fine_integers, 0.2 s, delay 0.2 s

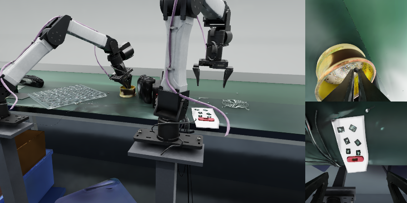R 269 -422 136, -1 1 -100, 1 -100 -1, 89. L 472 -9 42, 33 -24 -91, 82 -41 40, 6. Camera -577 -409 337, 92 23 -32, 25 -97 0
26867,-42165,13610,-31304,-134,99,8910,47217,-937,4160,23448,14288,2332,582

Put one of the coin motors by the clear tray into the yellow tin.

26869,-42163,13614,-31297,-135,122,8960,47199,-927,4248,23447,14285,2320,2082
